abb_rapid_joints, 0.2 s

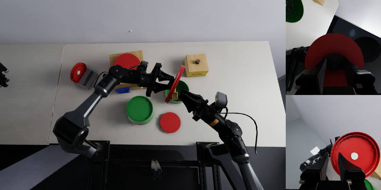R joints 11 43 -26 -59 -48 106, 198 -116 410, 59 77 23, 65 -29 -70, 24. L joints -30 96 -77 -78 56 -22, 269 -69 354, 1 -95 -31, 46 -27 85, 41. Camera -1 1 1031, 30 5 -95, 1 -100 -5
T_ROB_R: MoveAbsJ [11.1,42.7,-25.5,-59.3,-48.1,106.0], vmax, fine, tool0;
T_ROB_R: g_MoveTo 24.1;
T_ROB_L: MoveAbsJ [-29.8,96.4,-77.0,-77.8,55.7,-22.2], vmax, fine, tool0;
T_ROB_L: g_MoveTo 41.2;

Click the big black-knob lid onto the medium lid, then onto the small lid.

T_ROB_R: MoveAbsJ [4.6,40.6,-24.6,-59.5,-47.1,103.7], vmax, fine, tool0;
T_ROB_R: g_MoveTo 24.4;
T_ROB_L: MoveAbsJ [-29.9,95.7,-77.1,-71.7,55.4,-23.4], vmax, fine, tool0;
T_ROB_L: g_MoveTo 0.0;
